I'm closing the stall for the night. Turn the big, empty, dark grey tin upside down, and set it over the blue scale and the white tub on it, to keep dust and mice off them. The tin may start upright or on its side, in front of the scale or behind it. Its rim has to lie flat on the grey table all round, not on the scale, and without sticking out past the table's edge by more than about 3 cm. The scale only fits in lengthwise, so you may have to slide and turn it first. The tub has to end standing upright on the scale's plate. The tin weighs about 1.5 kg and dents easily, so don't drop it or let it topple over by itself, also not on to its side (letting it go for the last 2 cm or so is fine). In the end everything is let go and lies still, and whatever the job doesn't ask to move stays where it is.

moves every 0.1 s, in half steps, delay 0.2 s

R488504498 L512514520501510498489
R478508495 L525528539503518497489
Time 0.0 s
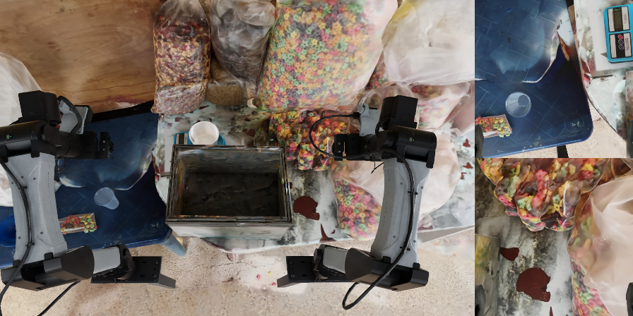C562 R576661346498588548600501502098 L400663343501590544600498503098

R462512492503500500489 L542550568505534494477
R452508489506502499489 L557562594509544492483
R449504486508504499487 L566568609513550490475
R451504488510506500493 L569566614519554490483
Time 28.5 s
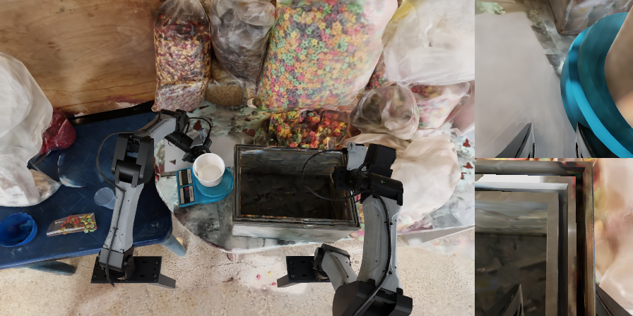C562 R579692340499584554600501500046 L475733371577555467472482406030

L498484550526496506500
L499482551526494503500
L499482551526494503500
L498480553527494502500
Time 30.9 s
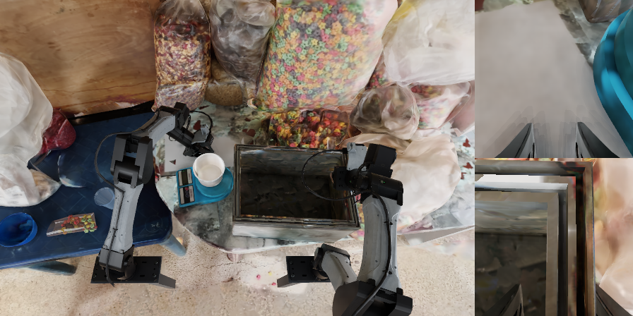C562 R579692340499584554600501500046 L475733377574563476476491403030

L503492497
L503496497
hold
hold
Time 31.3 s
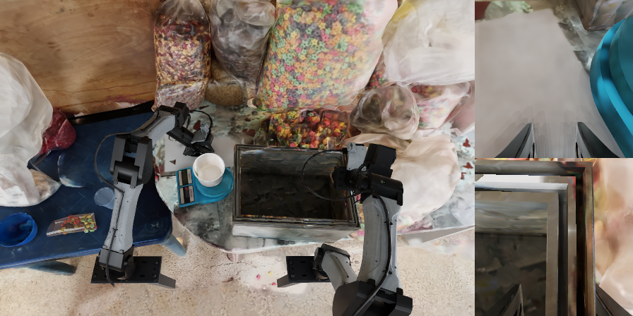C562 R579692340499584554600501500046 L475731377575562475476491403030

hold
L512510495499502502500
L526518488496504502500
L532522480493506502500
L540526473493508502500
L531530466490506502500
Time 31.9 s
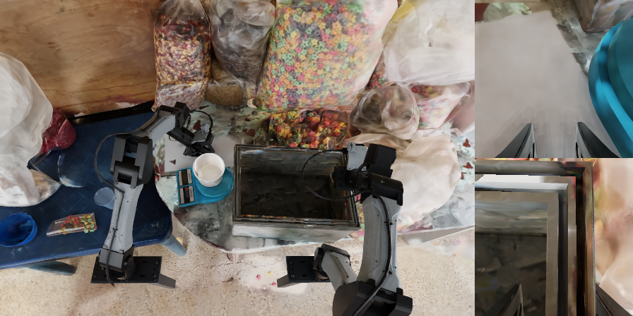C562 R579692340499584554600501500046 L476731377575562475476490403030

L516534461488502505500
L503536458488500505500
L499526457491498505500
L496516458493498505500
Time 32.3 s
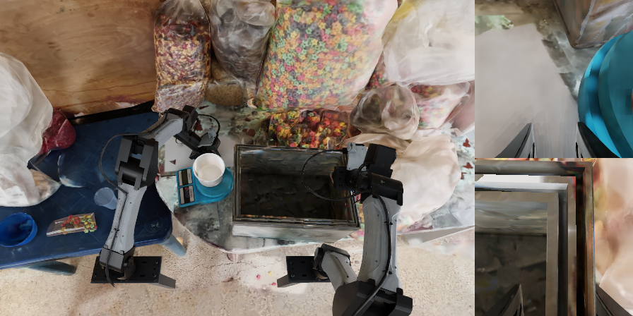C562 R579692340499584554600501500046 L481733372573561470471487405030

L496518448491500505500
L497520443491500505500
L500522440489502507500
L500522438489500507500
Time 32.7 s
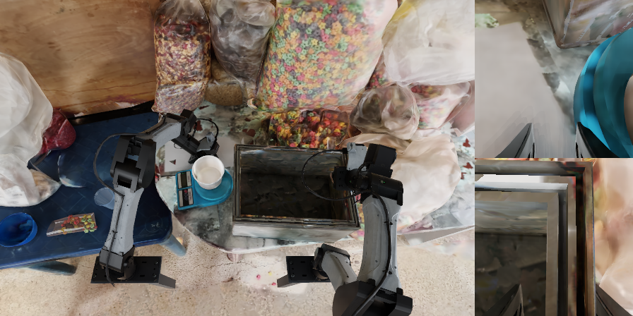C562 R579692340499584554600501500046 L481733368574561471472489405030

L498526436488500508500
L497528435488500508500
L495528437490500510500
L497530435490498510500
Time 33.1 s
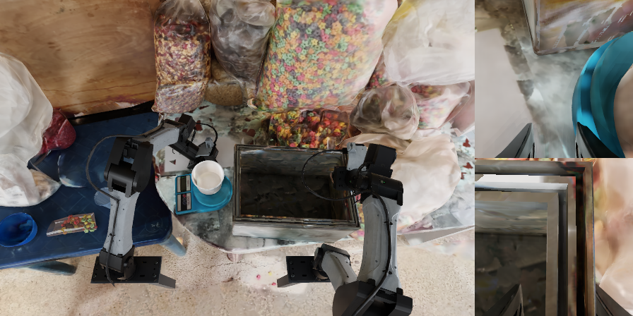C562 R579692340499584554600501500046 L480732362575560472473489404030

L493532432490498510500
L493534432487498510500
L494534435488498511500
L491536436488496511500
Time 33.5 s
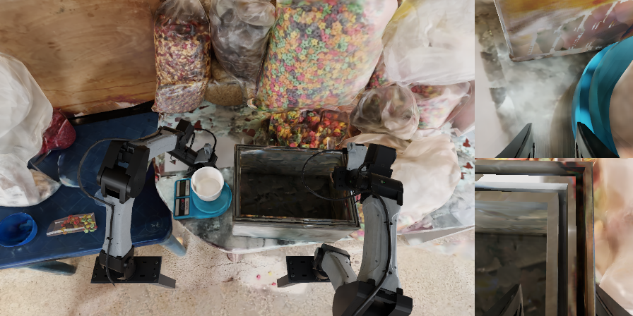C562 R579692340499584554600501500046 L480731356576560474474491404030

L491536433488496511500
L492536444487498513500
L494538456485500511500
L490526490493496512500
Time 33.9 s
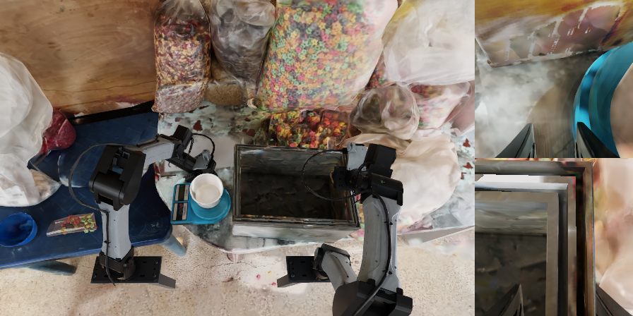C562 R579692340499584554600501500046 L480730350577559476476492403030

L487512513498494512500
L477478531503482518500
L467442546508472525500
L473428545507466524500
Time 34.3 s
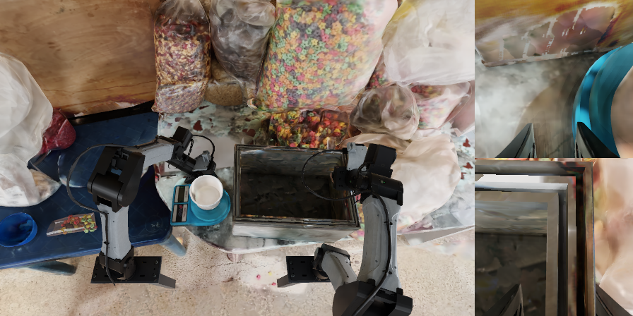C562 R579692340499584554600501500046 L480730349576560476477491403030

L479434545501464521500
L485446534491456521509
L487452528481450523509
L490442525481444523510
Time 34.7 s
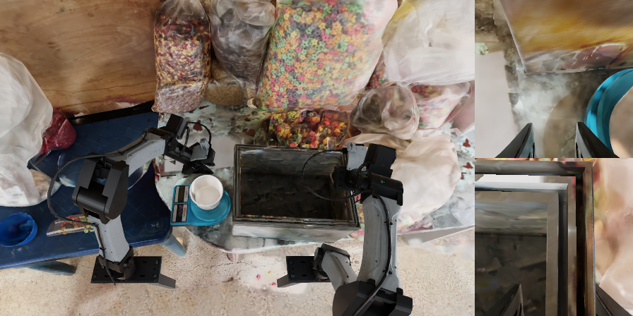C562 R579692340499584554600501500046 L478715355575566490490495401032

L494426529485442521506
L497424523488440521508
L496430520487440523505
L494438516487436523507
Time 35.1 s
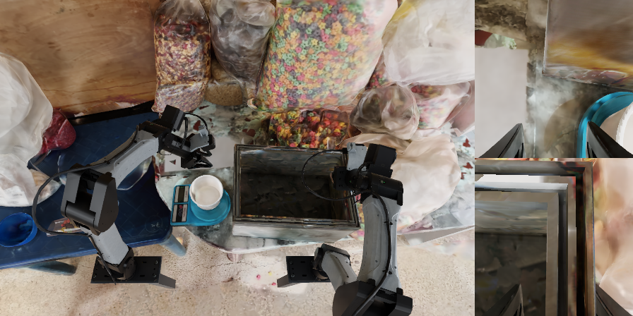C562 R579692340499584554600501500046 L477705357571570500512488401043

L496442515488436521505
L496448507491434521508
L495448506493432521505
L497454503496432520506
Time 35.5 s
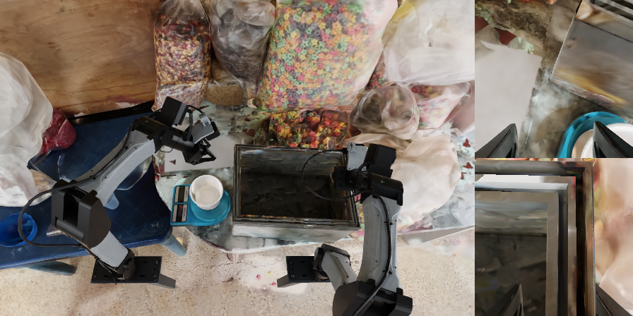C562 R579692340499584554600501500046 L478689357563576515539485409053

L497458500498430519500
L501466496500430518500
L504472493502428517500
L509480492504428517500
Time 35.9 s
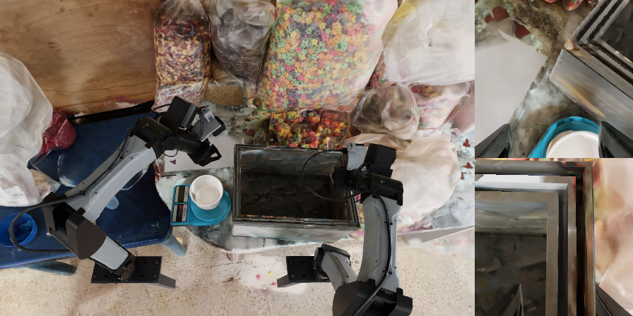C562 R579692340499584554600501500046 L481680352552581527562486423060

L515484491506426515500
L522496492509424515500
L530510491509424515500
L538534492507422516500
